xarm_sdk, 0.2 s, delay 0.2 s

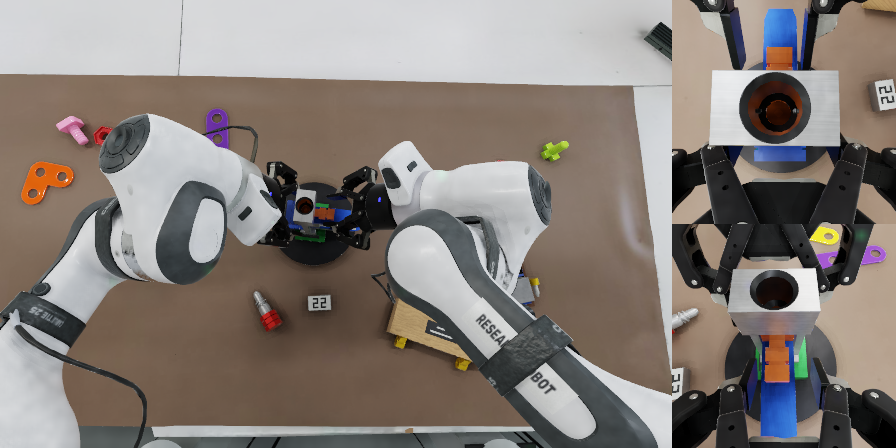R 580 4 158, 9 66 -74, 99 -12 0, 49. L 577 67 138, -4 -43 -90, -99 10 0, 74. Camera 459 9 765, 16 -2 -99, 0 -100 2
right.set_servo_cartesian([580.1, 4.3, 158.0, 179.7, -42.0, 83.2])
right.set_gripper_position(475)
left.set_servo_cartesian([577.5, 67.3, 137.6, -179.7, -25.4, -96.0])
left.set_gripper_position(722)

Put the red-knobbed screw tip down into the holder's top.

right.set_servo_cartesian([573.3, -15.7, 175.4, 180.6, -41.7, 83.2])
right.set_gripper_position(470)
left.set_servo_cartesian([579.1, 85.8, 161.2, -179.5, -24.9, -94.1])
left.set_gripper_position(725)
